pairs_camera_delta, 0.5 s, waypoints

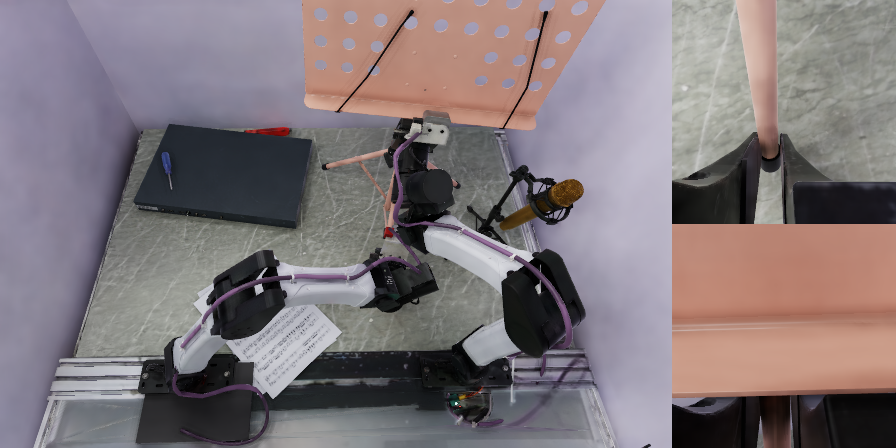R 151 -228 776, 13 -99 4, 99 13 0, 19. L 110 119 971, 6 -31 95, 99 13 -1, 13. Camera 959, 2 -51 -86

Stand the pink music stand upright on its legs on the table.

R: position x=+1 y=+20 z=+39 rotation rx=-3.9 ry=+1.7 rz=+0.8 grip=-19 | L: position x=+0 y=+27 z=+13 rotation rx=-4.1 ry=+0.5 rz=+1.0 grip=-13
